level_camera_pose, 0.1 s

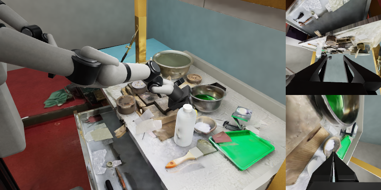R 201 541 679, 71 70 -5, 69 -71 -17, 0. L -283 463 845, 72 69 -5, 4 4 100, 46. Camera 839, 0 57 82, 100 0 0
R550635420571570495569429483000 L429616461572569495504504600046

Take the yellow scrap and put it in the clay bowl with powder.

R550635421571570496569429483000 L429616462572569496503504600048
